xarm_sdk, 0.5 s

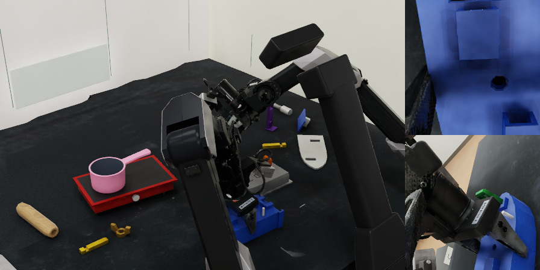R 356 53 152, -30 95 -4, 58 15 -80, 93. L 231 90 35, -3 -26 -96, -99 13 0, 80. Camera -491 881 843, 64 -60 -49, -68 -73 0
right.set_servo_cartesian([355.8, 53.0, 152.4, -92.8, -36.8, 19.4])
right.set_gripper_position(842)
left.set_servo_cartesian([231.1, 89.7, 34.6, -179.9, -15.3, -97.4])
left.set_gripper_position(724)

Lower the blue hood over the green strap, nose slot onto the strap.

right.set_servo_cartesian([355.8, 53.0, 152.5, -92.8, -36.7, 19.4])
right.set_gripper_position(848)
left.set_servo_cartesian([231.3, 89.6, 33.4, -180.0, -15.2, -97.3])
left.set_gripper_position(844)
